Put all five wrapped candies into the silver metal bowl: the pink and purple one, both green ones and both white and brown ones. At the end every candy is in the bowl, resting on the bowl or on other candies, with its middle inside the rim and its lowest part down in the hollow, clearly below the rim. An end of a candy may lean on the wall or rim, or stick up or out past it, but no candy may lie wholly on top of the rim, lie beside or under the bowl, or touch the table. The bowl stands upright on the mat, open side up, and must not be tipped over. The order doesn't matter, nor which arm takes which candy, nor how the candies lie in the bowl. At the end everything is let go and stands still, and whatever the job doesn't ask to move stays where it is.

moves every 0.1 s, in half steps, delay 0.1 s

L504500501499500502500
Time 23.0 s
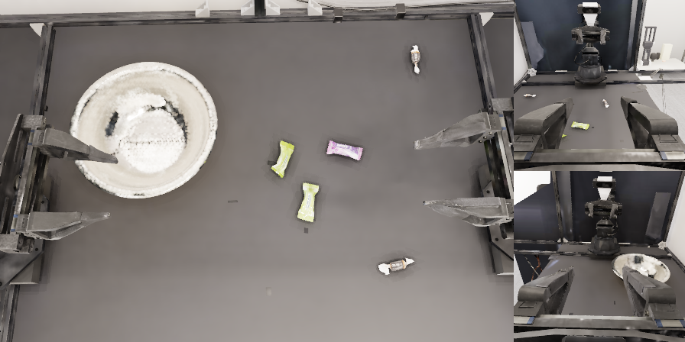C571 R538623292400499496496498600060 L454625288600501498498500400060

L513500502494498508500
L529498506487498514500
L547492511481494520500
L561494518477492528500
L573498522470488534500
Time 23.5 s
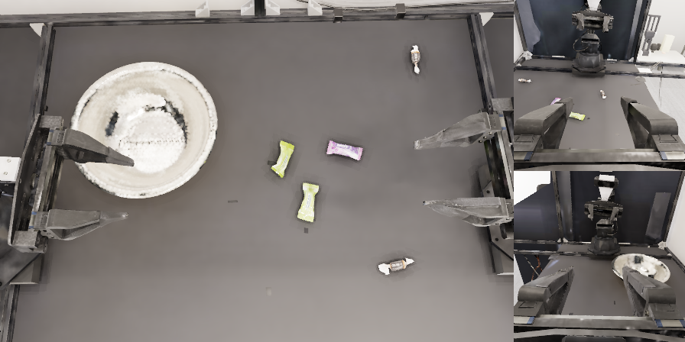C571 R538623292400499496496498600060 L463629290598520500503487401060

L584504530466482539500
L592512536460478543500
L595522541458472548500
L596534545456468550500
L596544549459464552500
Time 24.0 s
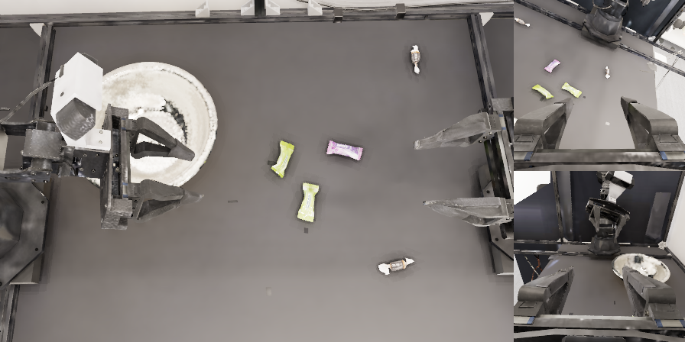C571 R538623292400499496496498600060 L483638297582557506533462414060

L591556555459460552500
L585564556459456553500
L576570559461452553500
L564570563465448550500
L551576560470448548500
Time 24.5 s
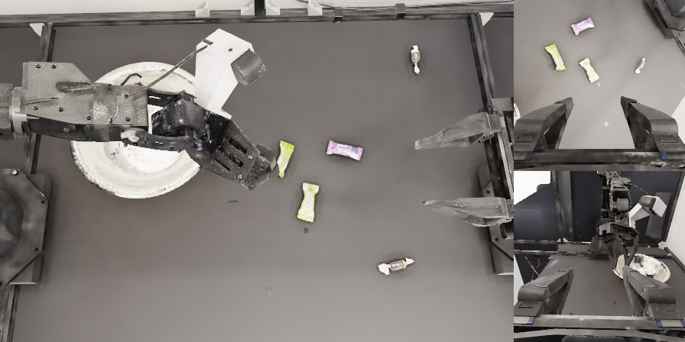C571 R538623292400499496496498600060 L497657308549587507574463444060

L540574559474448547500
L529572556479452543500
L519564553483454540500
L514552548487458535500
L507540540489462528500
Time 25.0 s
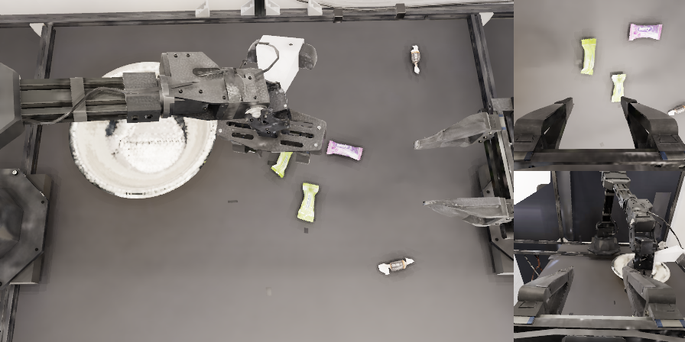C571 R538623292400499496496498600060 L502681319508600502599493486060

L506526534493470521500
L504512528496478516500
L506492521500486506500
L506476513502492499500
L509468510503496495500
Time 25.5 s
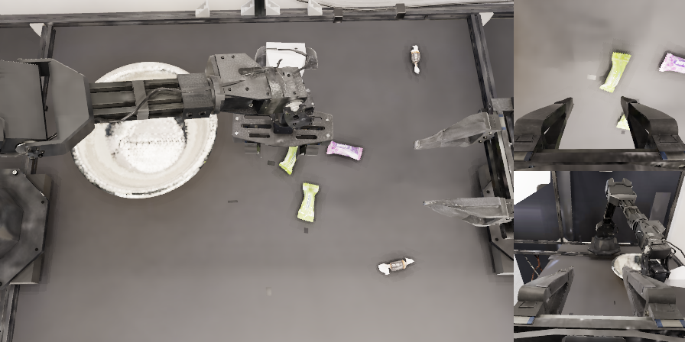C571 R538623292400499496496498600060 L502688322495600499600505499060

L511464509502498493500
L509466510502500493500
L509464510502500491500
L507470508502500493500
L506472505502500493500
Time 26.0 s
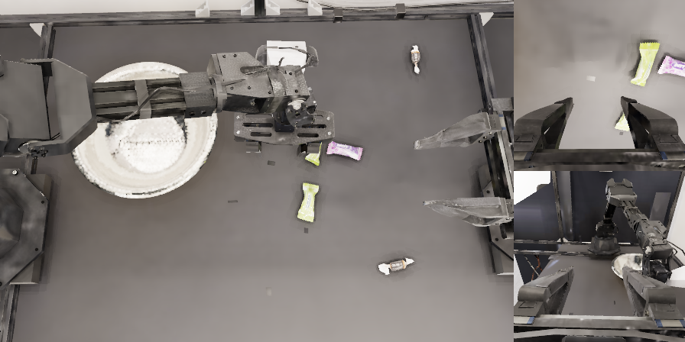C571 R538623292400499496496498600060 L502687322495600499600505500060

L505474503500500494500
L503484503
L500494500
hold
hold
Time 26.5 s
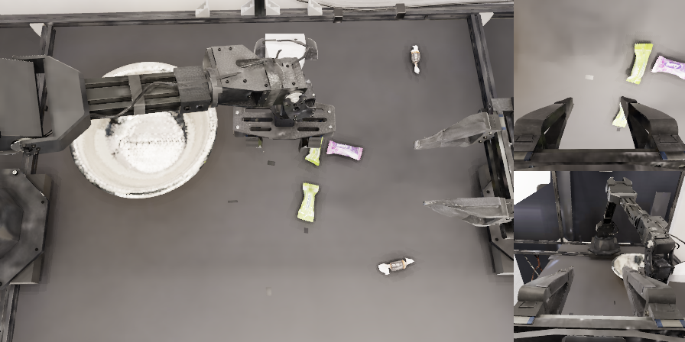C571 R538623292400499496496498600060 L503684323498600500600502500060

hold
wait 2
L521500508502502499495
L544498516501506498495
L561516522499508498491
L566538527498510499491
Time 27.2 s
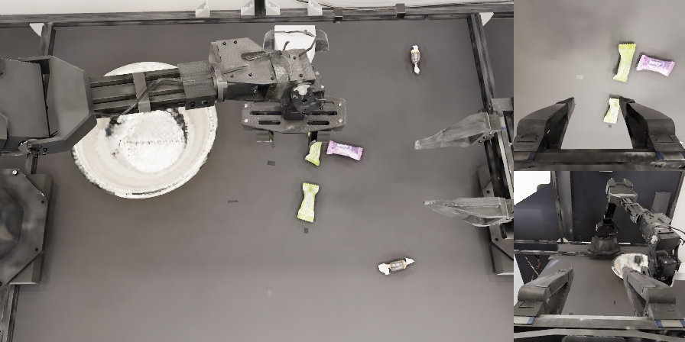C571 R538623292400499496496498600060 L511682326502600501600498496051

L559542524498508499491
L540564515499508498491
L523586506499508498491
L511574501498506501494
L502572499
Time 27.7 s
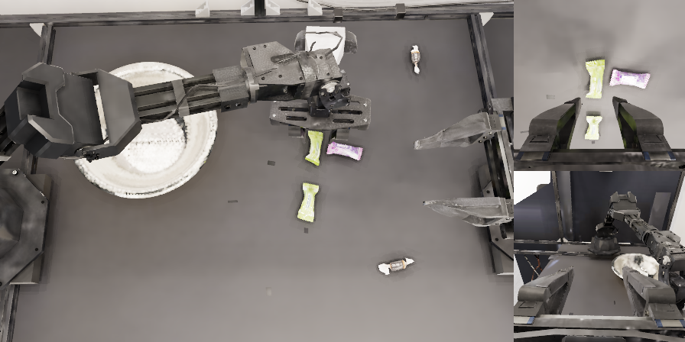C571 R538623292400499496496498600060 L519690328507600500599493490038

L496578499499502504500
L496570499
L493562498
L491548498497500505500
L489540497498500507500
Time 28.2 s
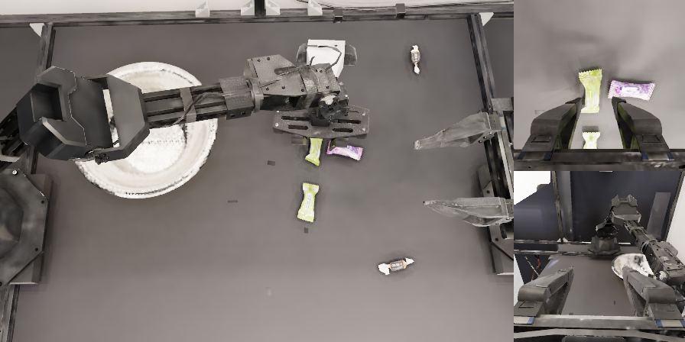C571 R538623292400499496496498600060 L520697329508600500599492489037

L489532497498500507500
L489532497498500507500
L491530496498502507500
L489532497498500507500
L492522500499500504495
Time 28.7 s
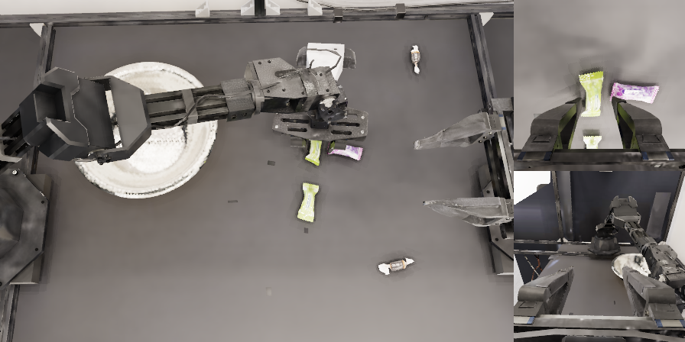C571 R538623292400499496496498600060 L519700328506600500599494489037

L496512499499500502495
L498506501501500502491
L498504501501500502491
L500502500500500500491
L503502497499500498491
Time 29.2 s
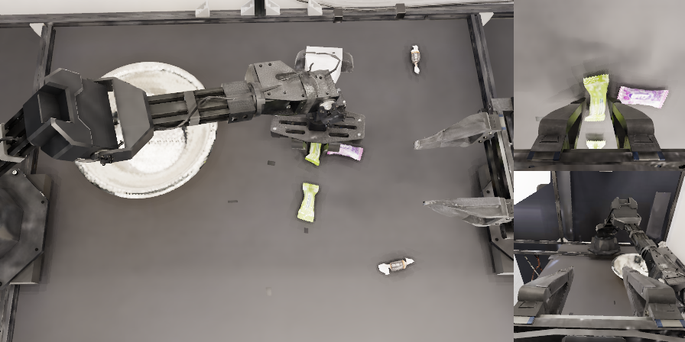C571 R538623292400499496496498600060 L519701328504600499599496489024

L501502498500500500491
L499502498500500500491
L499502498500500500492
L499502498500500500493
L501500498500500500494
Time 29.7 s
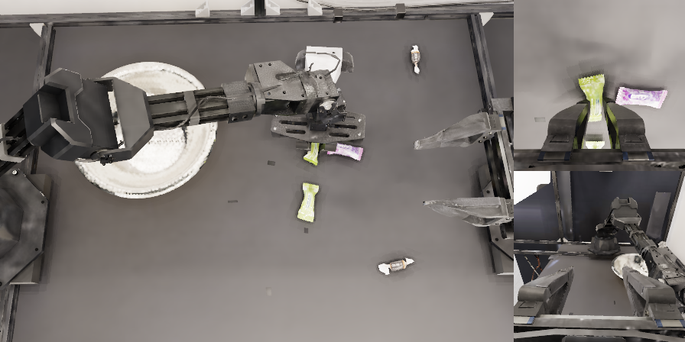C571 R538623292400499496496498600060 L519701328505600499599495489014

L499500498500500500495
L500500500500500500495
L498486499500500500506
L493472498
L481444499
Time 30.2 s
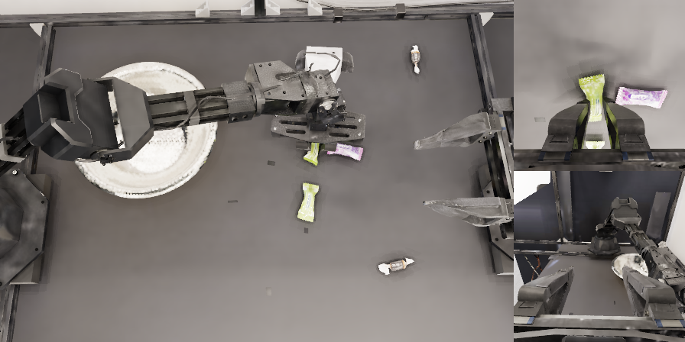C571 R538623292400499496496498600060 L518701328504600499599496489014

L473416501
L458392506
L443384510502500493500
L433396513502500493500
L433404513
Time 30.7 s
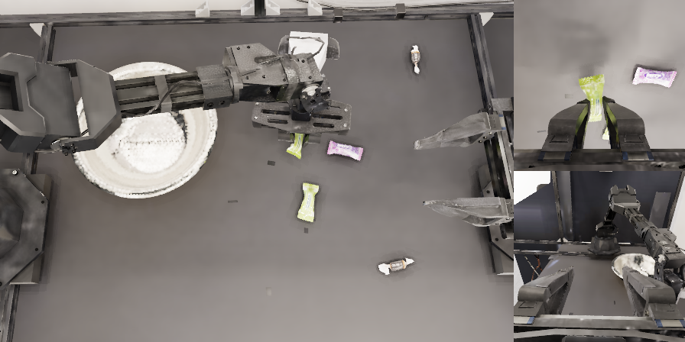C571 R538623292400499496496498600060 L506685328503600499599497489014

L457434508
L483458505
L497474503
L501474502
L501476504
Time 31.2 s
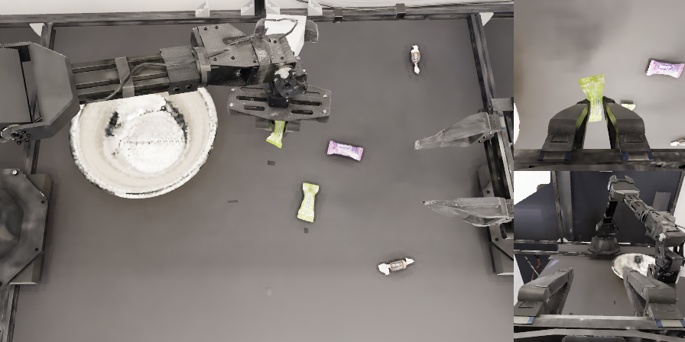C571 R538623292400499496496498600060 L502682329503600499599497489014

L501474502
L501480502
L501488502
L501494502
hold
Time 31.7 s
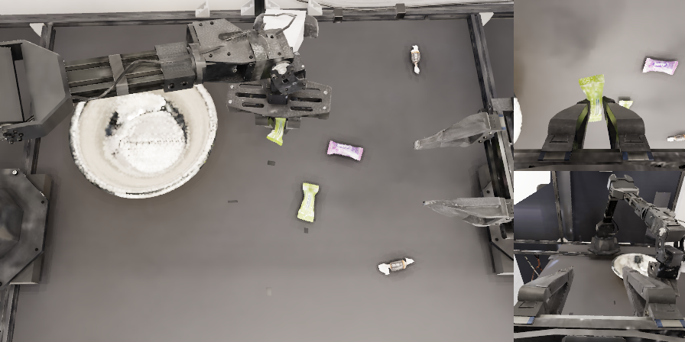C571 R538623292400499496496498600060 L502679329505600499599495488014

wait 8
R505510511498504494495 L482496501
R509518524495510489495 L462490505501500502500
R515528537491516484491 L435488506
R518534549490520480491 L420490504499500504500
R518532547490518480491 L422494504
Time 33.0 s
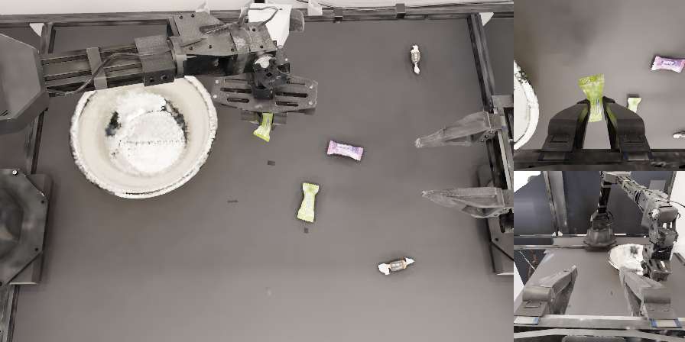C571 R540628296400508502502502600049 L494675330505600499599495488014

R518532547490520480491 L421496502500500506500
R520532548491520482492 L418498503500502506500
R521528550489522482495 L413500502500502506500
R521532550488522481500 L412510505
R518532549486524481500 L412520505500500506500
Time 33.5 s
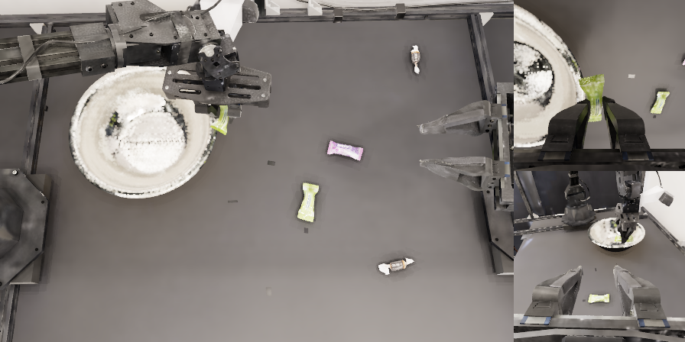C571 R544636306404525516518507598038 L477672331504600500599496487013

R518526547487524483500 L413528502500500506500
R518522547489524484500 L420546503500500508500
R516522549491524484500 L425558501500502508500
R516522549491522484500 L429566500498502509500
R518526553489526482500 L437574499498502507500
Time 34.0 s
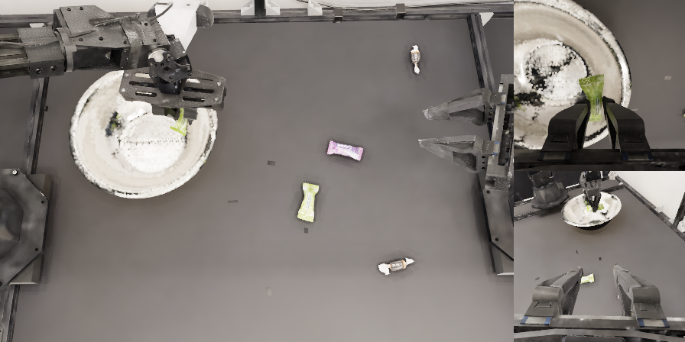C571 R548644316413540528536513593038 L461678332501600501599499486013

R519528557486528481500 L446582499498500507500
R515522546489522484500 L460570497498500507500
R517522551487526485500 L463568496498500507500
R519528557485530484500 L463576496496502509500
R523534564484536480500 L465572494495500510500
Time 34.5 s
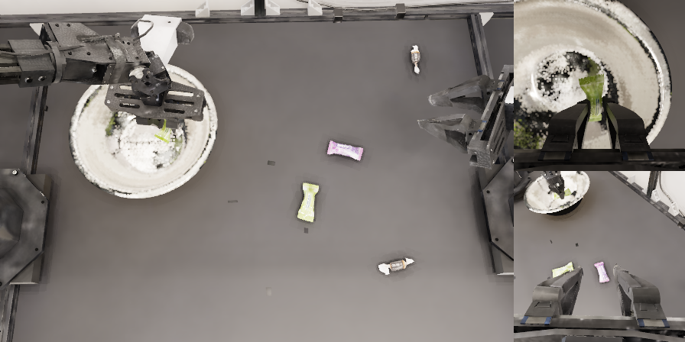C571 R553652326426555539555516582038 L454689333502600502599498486013

R524536568485536477500 L469562492495500510500
R523536566485536477500 L477548492496500507530
R524534568486536479500 L483540490496500507530
R524534568486536481500 L483532490496500507519
R526534567484538482500 L485528490495500510500
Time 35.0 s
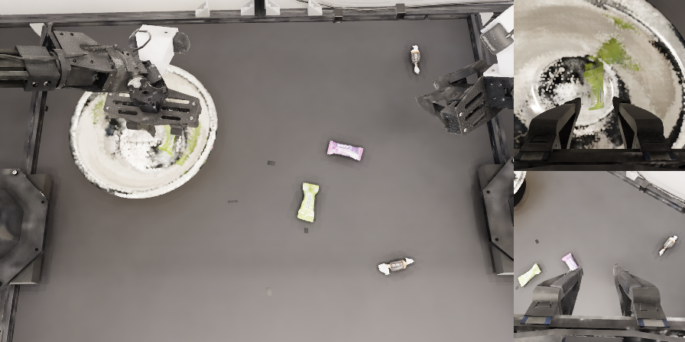C571 R559664341452574547580514559038 L452694334502600502599498486042

R525534566484538482500 L494506485495500510500
R523534566484536482500 L505486480494500508500
R522528560485532486500 L523458479
R519522553488530489500 L536440475
R516518549489528491500 L544428473500504500500
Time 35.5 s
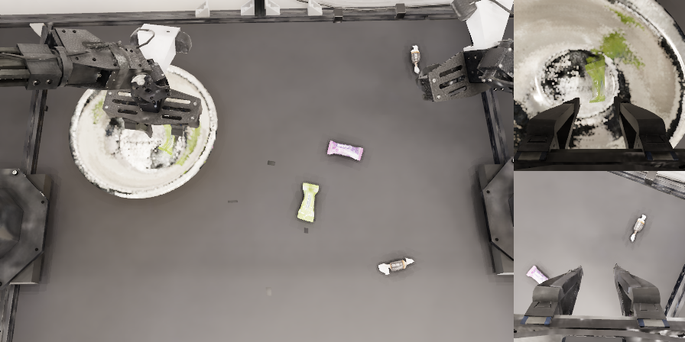C571 R564672351473585546592509537038 L453689332498600499599502486042

R510506535494518495500 L532452480
R510506535495518497500 L539460476
R513510538493520496500 L552460470
R517516543490524493500 L566454462
R512506534494520495500 L549472469
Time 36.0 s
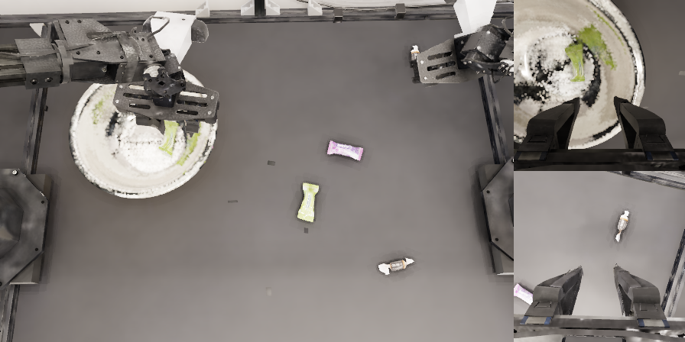C571 R567678358485590542597505523038 L463677327499600500599501486042

R509506531495520497500 L551494468
R511510536494522495500 L563508465
R512514542492524494500 L575512457499504504500
R512506534495518497500 L560512462499506502500
R509504531497518497500 L558512462
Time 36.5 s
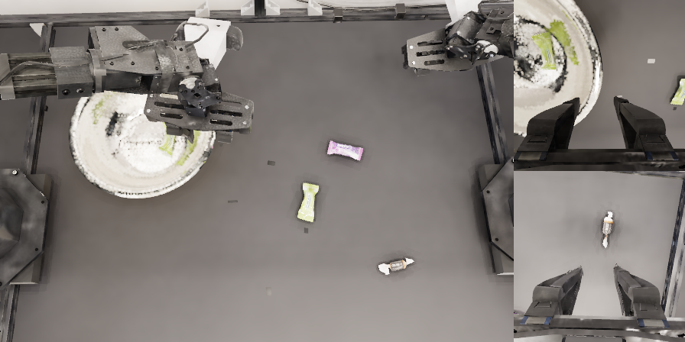C571 R569684363496593536600501509038 L475675321499600500599501484042

R506508529496520499500 L566514462
R507512531495520497500 L575514455
R506504527498516499500 L559512460
R505492517500510500500 L559512460
R501486512 L565512460
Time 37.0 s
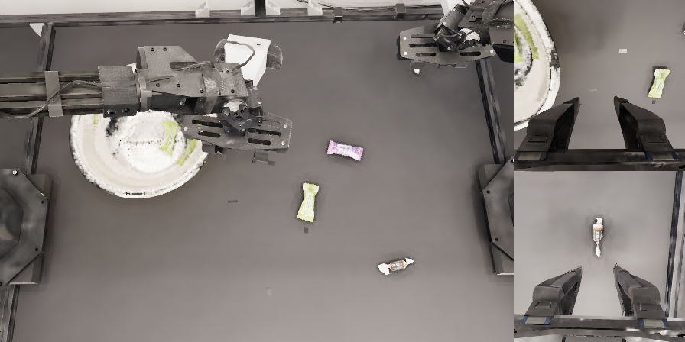C571 R570688366503595531600497499038 L490676315499600500599501484042

R501484510505504503500 L575514455499502502500
R501484510505502503500 L557512460
R501482510 L557512460501504502500
R501482510 L562512461
R500486506 L563512459
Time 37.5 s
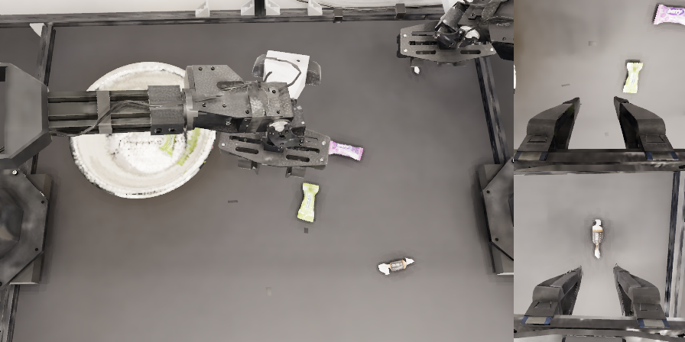C571 R570687367502595532600498498038 L502677309499600500599501483042

R501494504 L555512459
L534510473
L527516478
L524520483
L521522479
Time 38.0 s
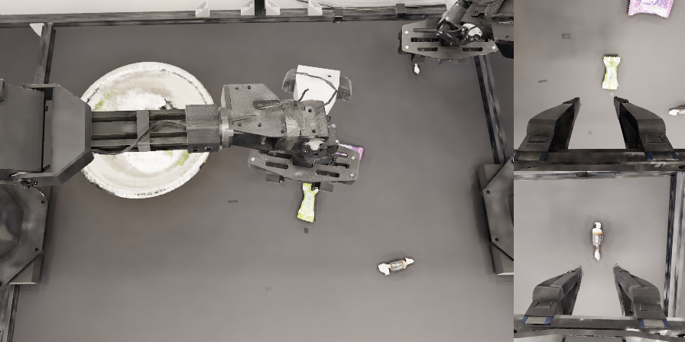C571 R570686368502595533600499497038 L510680305499600500599501483042

L519522480
L517518480501504502500
L515516481
L515516481
L516516483
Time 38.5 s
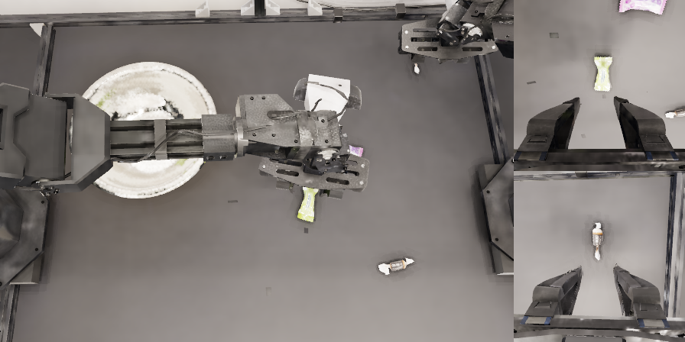C571 R570686368502595533600499497038 L513682304498600500598502482042

L513514482
L508510485
L504506486
L502504487
L501506489
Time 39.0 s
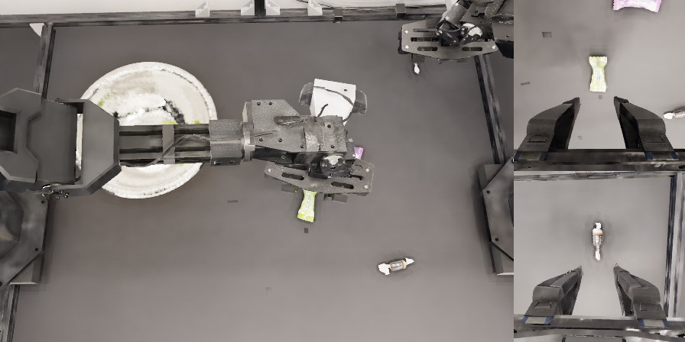C571 R570686368502594533600499497038 L515683303498600500598502482042

L503504489
L503506489
L502502493
L499502498
hold
hold
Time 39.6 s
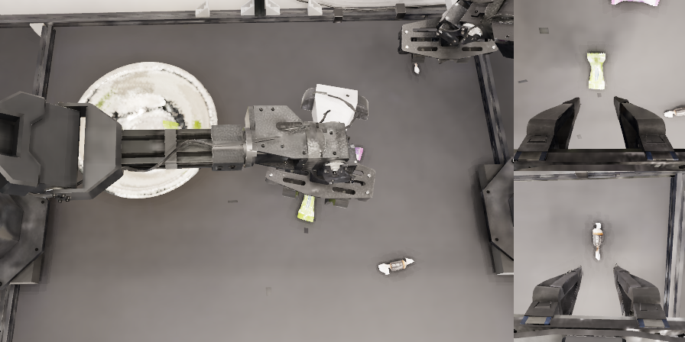C571 R570686368502594533600499497038 L515684301498600501598502481042

R499516511 L500518508
R497534524500502500500 L500538513
R495554533 L498564513
R494566537500504500500 L496578514
R496562530 L496572514
R498554523 L495562512
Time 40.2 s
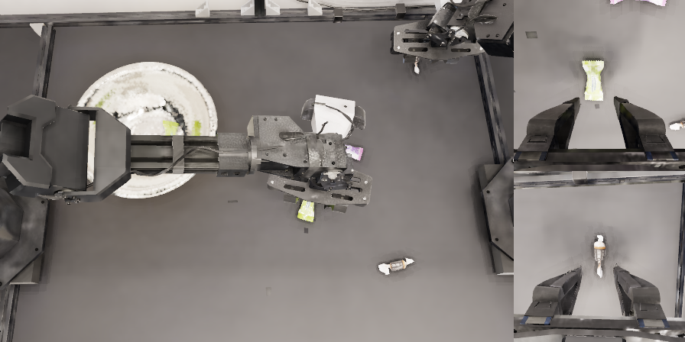C571 R569697374502594533600499496038 L516695301499600501598501481042

R500540515 L493546512
R499530511 L493536512
R501516504499500498495 L491522513501500502495
R501510502498500499495 L491514513501500502495
R503510495498500499491 L493508510501500502491
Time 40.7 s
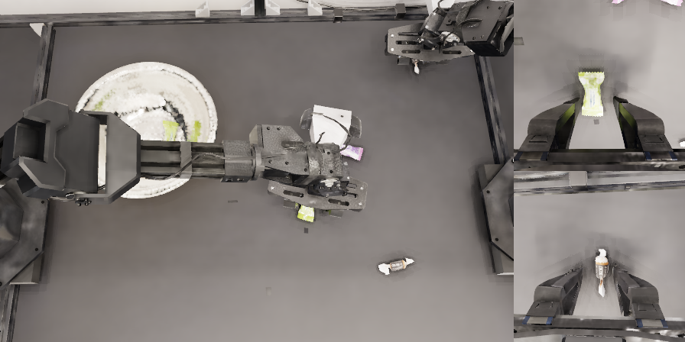C571 R569701377502594534600499496034 L516701302499600501598501481038

R505510494498502499491 L493508510499500502491
R507510494498502499491 L493506510499500502491
R507512494497500497491 L493504510499500502491
R507510494497500497491 L494504508499498502491
R507510494497500497491 L495506504499500502491
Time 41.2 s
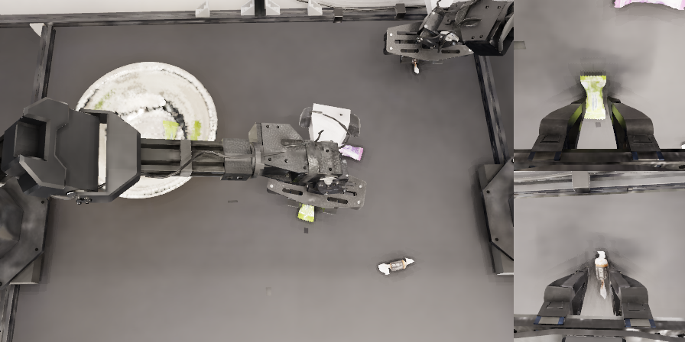C571 R568701377501594534600500496018 L515701303498600501598502481022

R506508492497502497492 L498504501500500500491
R507508494498502499493 L498504501500500500491
R507508494498500499494 L496504501501500502495
R508510491495500497495 L498502501500500500495
R506508492498502499495 L498502501500500500495
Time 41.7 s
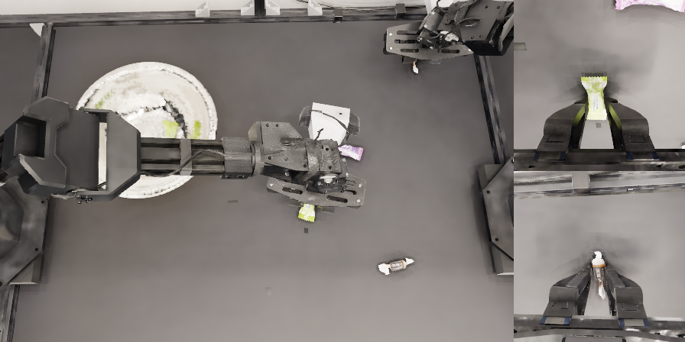C571 R568701377501594534600500496014 L515701303499600500598502481019

R504492486498500499506 L498486499500500500506
R501476481 L497470503
R492452467 L487444506
R474426462 L481418507
R451416452 L470394517
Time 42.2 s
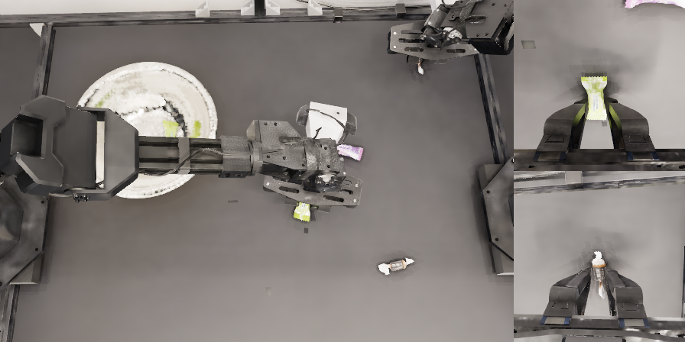C571 R568694372504595532600498494014 L511696304495600500598505481019

R434414446 L457386525500500494500
R423416450 L448396528500500494500
R423420456 L446406528500498494500
R446446472 L466434518502498493500
R470468490 L487458506502500493500
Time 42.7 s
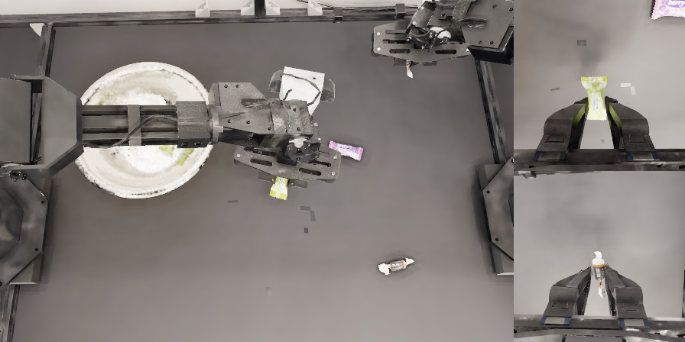C571 R557681363505595532600496496014 L501682309496600500598504481019

R485482500 L501476498
R488484503 L505478496
R488484503 L506476498
R488486503 L506476498
R490490503 L506482498
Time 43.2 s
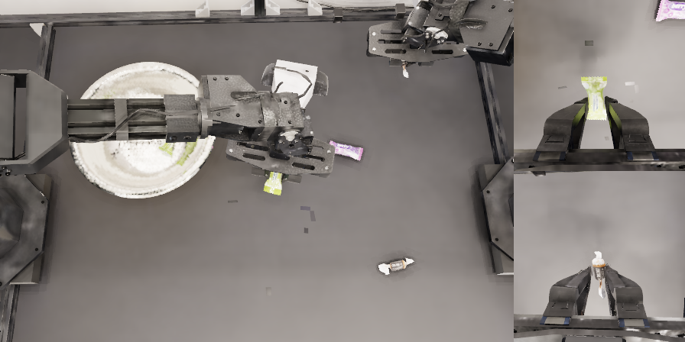C571 R556680363504595532600497495014 L500680309496600500598504481019

R494494500 L505488496
R496496499 L503494497
R496498499 L503496497
R496498499 L504496499
L504496499
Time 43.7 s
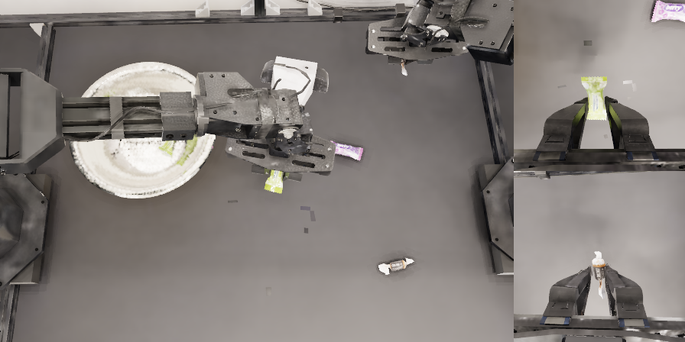C571 R555679363503594533600498496014 L501679309498600501598503481019

hold
hold
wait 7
L479496506
L456494515
L432494524499502502500
